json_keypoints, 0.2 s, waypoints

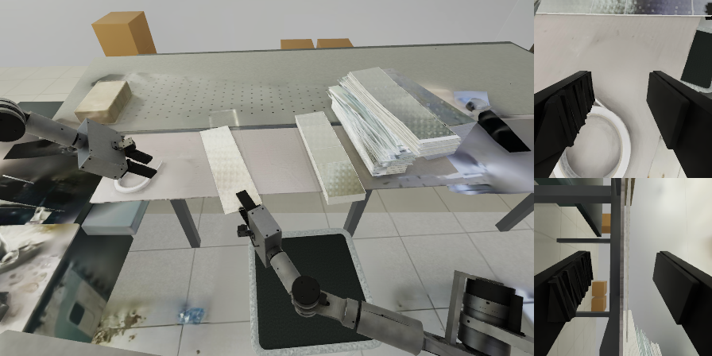R 545 138 -1, 80 60 -1, 1 1 100, 57. L 587 412 72, 41 -47 -78, -82 -57 -8, 47. Base. Head 8 46. Camera 126 8 549, 69 11 -72, 14 -99 -2
{"right": {"points": [448.8, 65.8, 0.4, 544.6, 137.6, -39.1, 545.0, 138.2, 37.7]}, "left": {"points": [538.2, 467.7, 166.3, 559.6, 392.4, 69.4, 614.2, 430.6, 74.9]}, "base": [0.0, 0.0, 0.000], "head": [0.138, 0.802]}

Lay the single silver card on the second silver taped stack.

{"right": {"points": [449.0, 65.7, 0.4, 544.7, 137.5, -38.7, 545.1, 138.1, 37.3]}, "left": {"points": [534.9, 475.9, 165.1, 554.8, 400.3, 68.1, 609.2, 438.8, 72.3]}}
